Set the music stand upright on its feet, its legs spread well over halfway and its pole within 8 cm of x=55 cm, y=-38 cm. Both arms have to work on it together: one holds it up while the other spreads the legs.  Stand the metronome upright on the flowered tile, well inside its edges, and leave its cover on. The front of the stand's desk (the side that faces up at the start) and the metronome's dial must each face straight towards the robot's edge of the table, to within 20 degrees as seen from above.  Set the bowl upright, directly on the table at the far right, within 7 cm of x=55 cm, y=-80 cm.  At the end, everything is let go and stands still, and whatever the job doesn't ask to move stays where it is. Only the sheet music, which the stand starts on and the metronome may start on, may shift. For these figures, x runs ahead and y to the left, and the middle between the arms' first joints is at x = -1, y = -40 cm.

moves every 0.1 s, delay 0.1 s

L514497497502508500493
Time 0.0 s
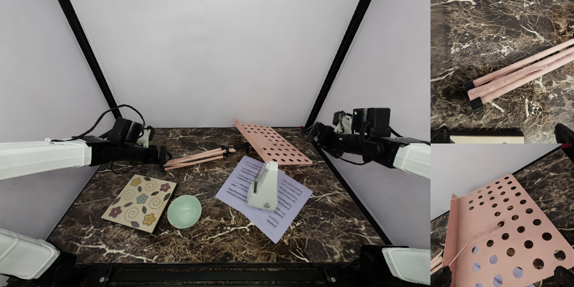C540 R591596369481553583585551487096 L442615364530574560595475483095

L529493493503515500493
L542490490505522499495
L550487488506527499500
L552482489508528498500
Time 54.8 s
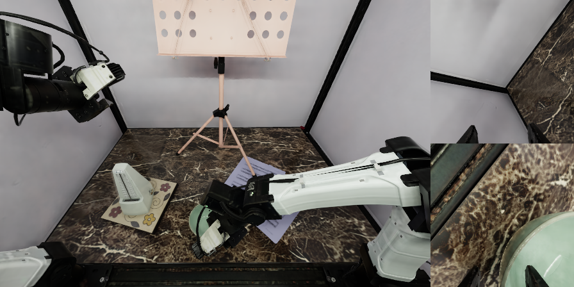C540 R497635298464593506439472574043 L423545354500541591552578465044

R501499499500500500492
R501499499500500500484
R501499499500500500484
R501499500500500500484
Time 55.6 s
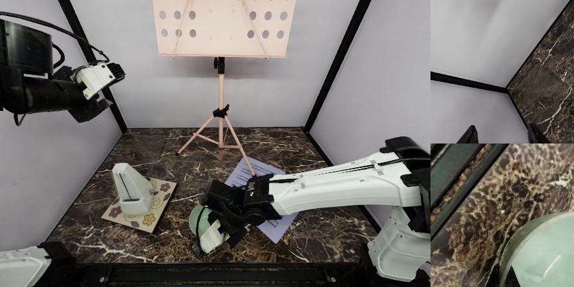C540 R497635298464593506439472574007 L423545354500541591552578465044

R501500500500500500495
R501499500500500500495
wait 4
R491485502502499505494
R482470504503499510494
R485453506503501510494
R489436508503504510494
R501426522503509510494
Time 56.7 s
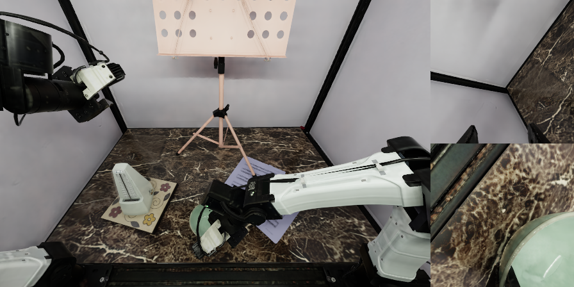C540 R498634298465593506439472575007 L423545354500541591552578465044

R513423536504513511494
R523438543504512509494
R530455547504512506494
R529468542504508504494
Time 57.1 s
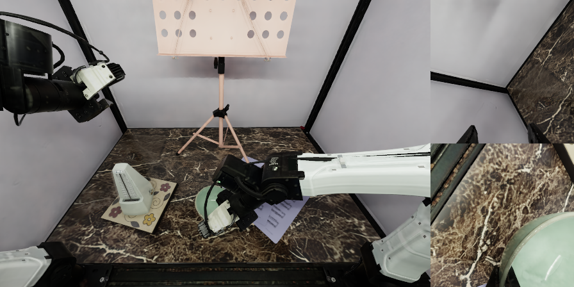C540 R504617305460591510449468580007 L423545354500541591552578465044

R517478527503503503494
R519481525503501503494
R522482525503501504494
R528481530503501504494
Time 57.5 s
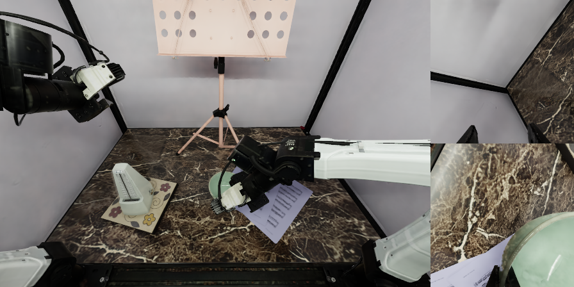C540 R512614314462592514455469584007 L423545354500541591552578465044

R521481526504501505494
R520481526505500505494
R521485524504499505494
R527486528504499504494
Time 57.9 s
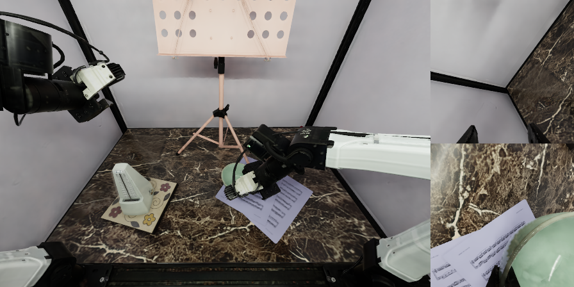C540 R522612322463591517460468586007 L423545354500541591552578465044

R521486525504500504494
R521485525505499504494
R520486525505499504494
R526487529504499504494
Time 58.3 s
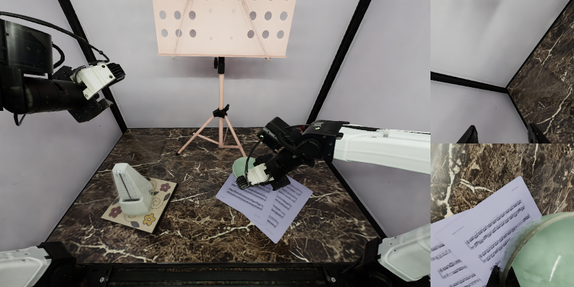C540 R531611328465592519463468587007 L423545354500541591552578465044

R521487526504500504494
R521487527505499504494
R519486527505499504494
R523486532505499505494
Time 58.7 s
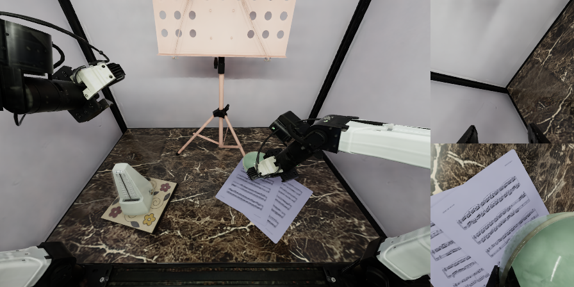C540 R540611336466592520467468589007 L423545354500541591552578465044

R518486528505500504494
R517485531505499504494
R514484534505499504494
R517483542505500504494
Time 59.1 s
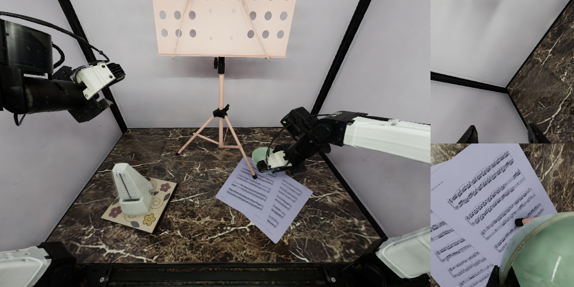C540 R549612342467592522471469590007 L423545354500541591552578465044

R513484540506500504494
R513485540506499503494
R513486539505499504494
R517484546505500504494
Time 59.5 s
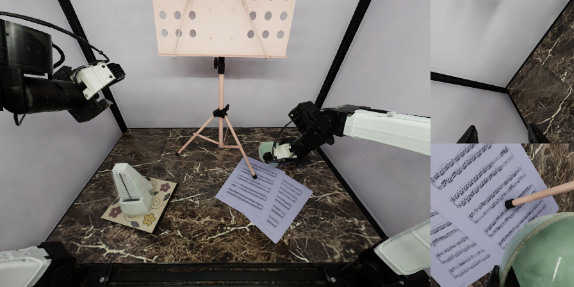C540 R557611350469592523475468592007 L423545354500541591552578465044

R514485541506500504494
R515486539506500503494
R515487538506499503494
R520486545506500503494
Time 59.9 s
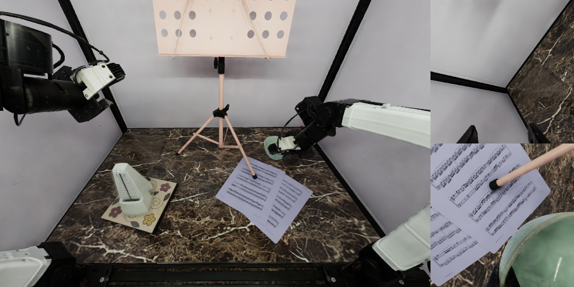C540 R563611359470592525479468593007 L423545354500541591552578465044

R517486540506500503494
R519488539505500503494
R519489537505500503494
R524490543505501503494
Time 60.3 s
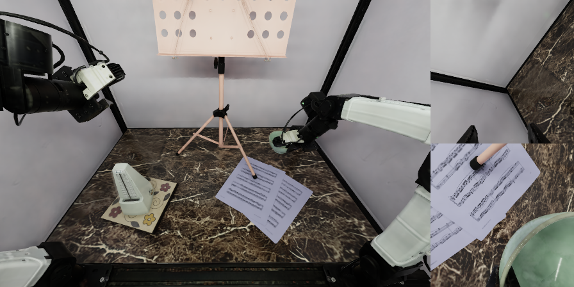C540 R571610368471592527483468593007 L423545354500541591552578465044

R520491537505501503494
R522494536505501503494
R521495535505500503494
R525496541506501503494
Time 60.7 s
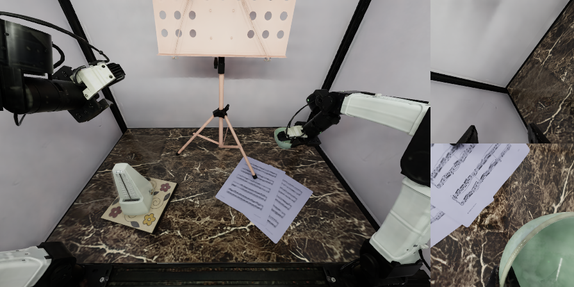C540 R578612376473592528488468594007 L423545354500541591552578465044

R521495536506501502494
R522500536506501502494
R520503537506501502494
R524506543507502502494
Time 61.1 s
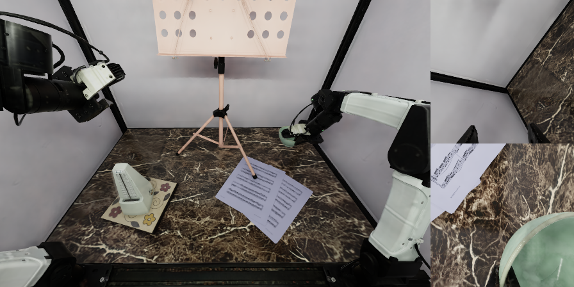C540 R586615383474592528492469595007 L423545354500541591552578465044

R520504537507502502494
R519507538507502502494
R516509540509502502494
R517512547510502502494
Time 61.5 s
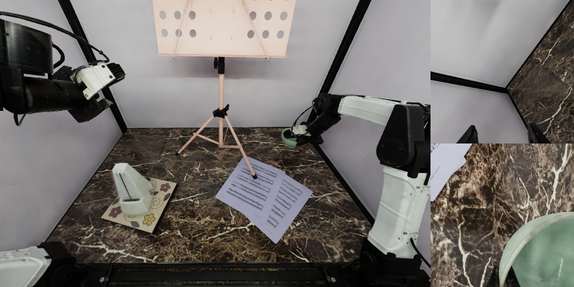C540 R592621389475593527496471596007 L423545354500541591552578465044

R516509541510502502494
R513510534509502502494
R508508529510501502494
R504501526510500502494
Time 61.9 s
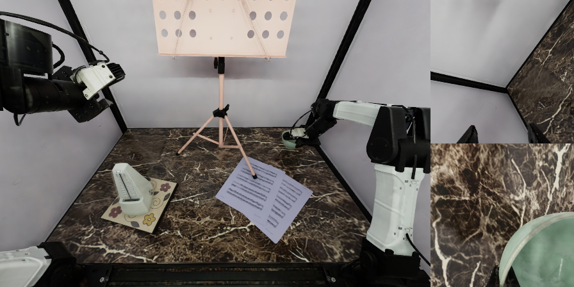C540 R596629395476593528499471596007 L423545354500541591552578465044

R503505519506500502494
R503510510502500502494
R502513505500500502494
R503512504499500502494
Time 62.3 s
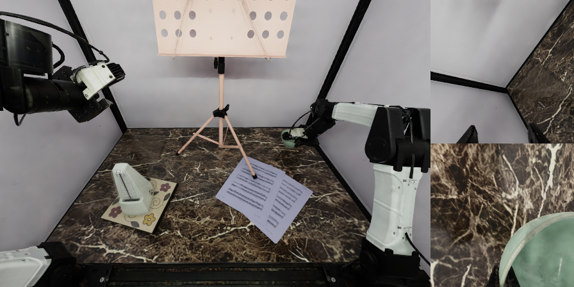C540 R596630397476592530499468595007 L423545354500541591552578465044

R503511504
R503510504500501502494
R503509503499501502494
R503509504
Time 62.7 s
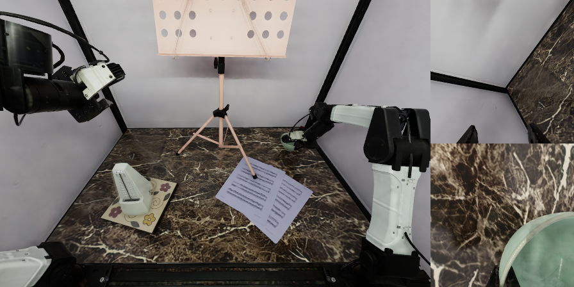C540 R596634396476593527499472596007 L423545354500541591552578465044

R503507505500501502494
R503506505
R503504506
R503503506
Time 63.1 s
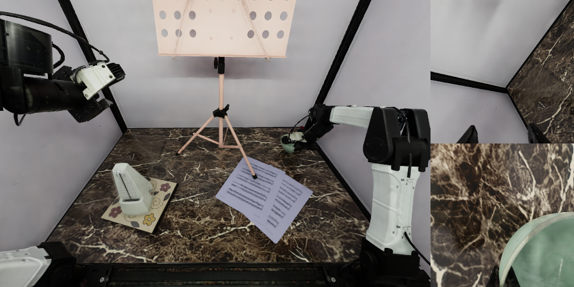C540 R596635395476593526500473596007 L423545354500541591552578465044

R503503506
R503503506
R503503506
R503503506
R502503504
R501503503
R500502502
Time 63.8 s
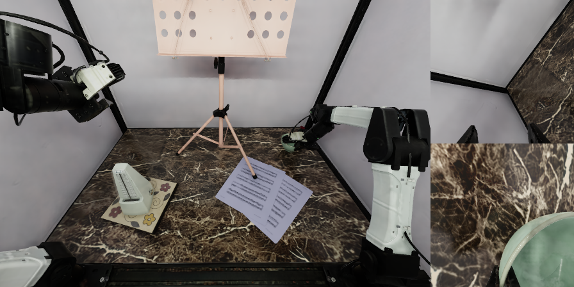C540 R597635396474593528501472596007 L423545354500541591552578465044

R500503501
R500502500
R500502499
R500502499
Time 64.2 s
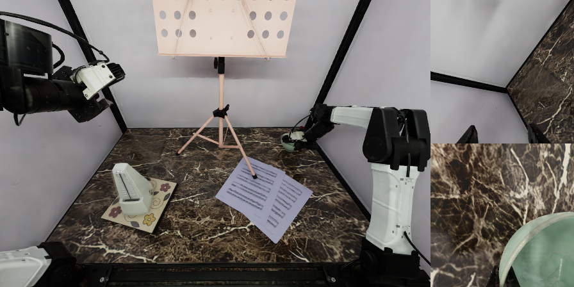C540 R597635397474592528501471596007 L423545354500541591552578465044

R500502499499500499534
R500502499499500499534
R500502498499500499528
R500496499
R500492500
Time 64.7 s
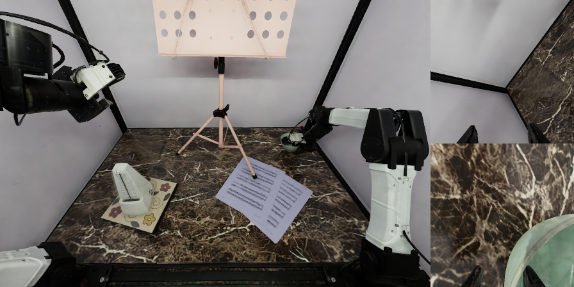C540 R597638396474593526501473596039 L423545354500541591552578465044

R500492500
R500492500
R504476495
R509460490
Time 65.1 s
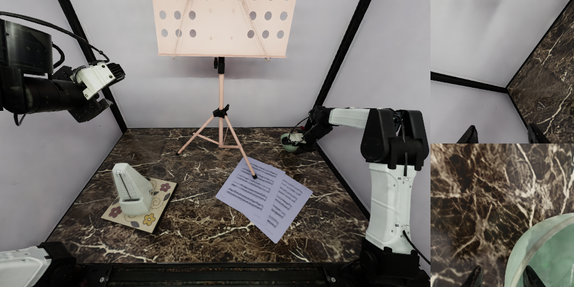C540 R597638396475593526501473596039 L423545354500541591552578465044

R510446477
R513434468
R511435452
R506446437
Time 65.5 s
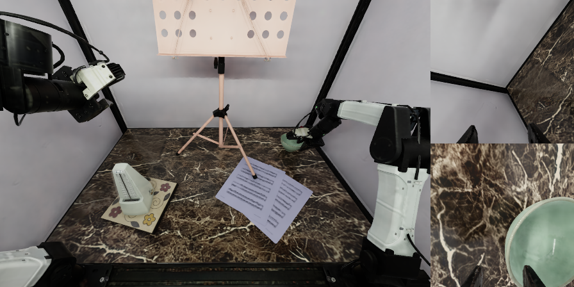C540 R600624392476593529503471596039 L423545354500541591552578465044

R501473446496497501500
R499492466495497501500
R499504485496497501500
R499512489495497501500
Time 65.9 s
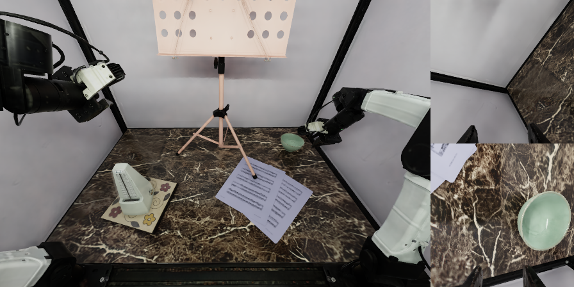C540 R601611380477592531503468595039 L423545354500541591552578465044

R499512490495498501500
R499511491495498501500
R499510492496498502500
R500507495498498501500
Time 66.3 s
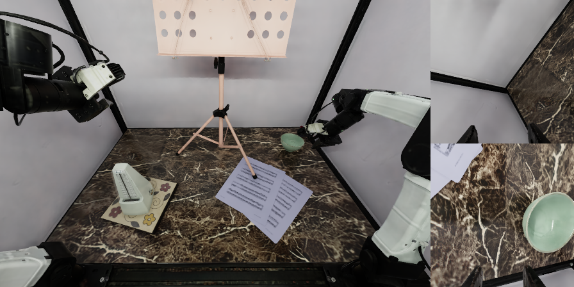C540 R601612379476593529501471596039 L423545354500541591552578465044

R500506497
R498503499
R497500502
R498500502
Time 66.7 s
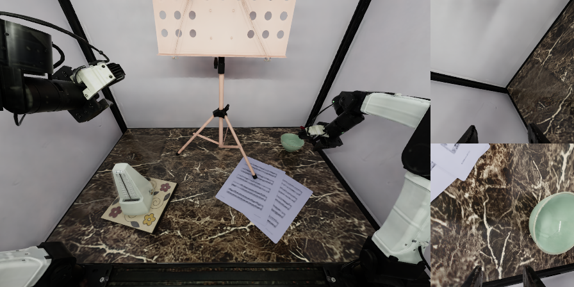C540 R601614377476593527500472596039 L423545354500541591552578465044

R498500502
R499500502
hold
hold
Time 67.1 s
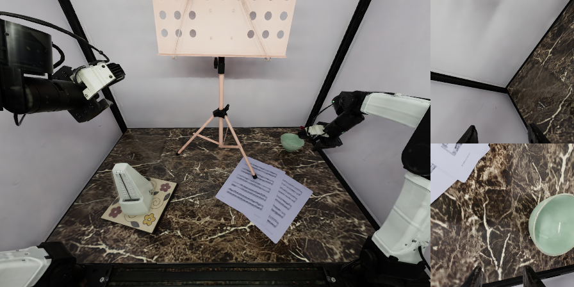C540 R601614377475593527500472596039 L423545354500541591552578465044

hold
hold
R500499502
R500499502
hold
R500499501
R500498501
R500498501
R500499501
R500499501
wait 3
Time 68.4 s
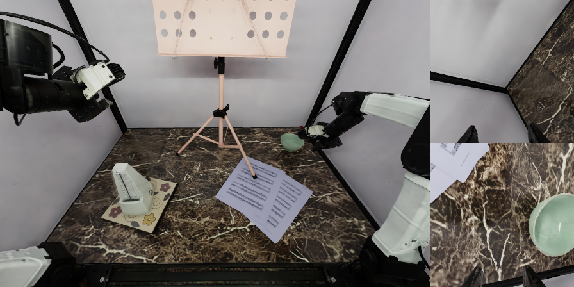C540 R601614378475593527500472596039 L423545354500541591552578465044

hold
hold
hold
hold
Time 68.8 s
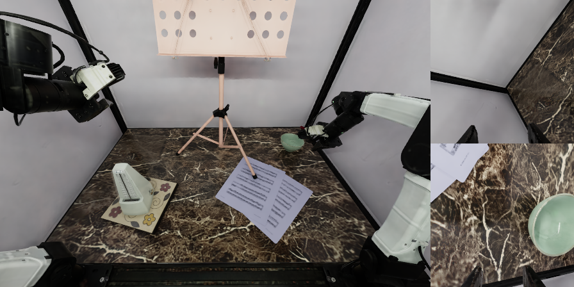C540 R601614378475593527500472596039 L423545354500541591552578465044

hold
hold
hold
hold
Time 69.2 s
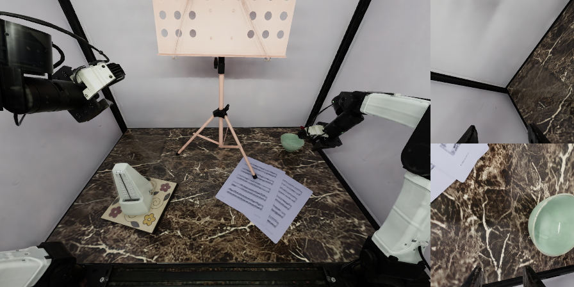C540 R601614378475593527500472596039 L423545354500541591552578465044

done
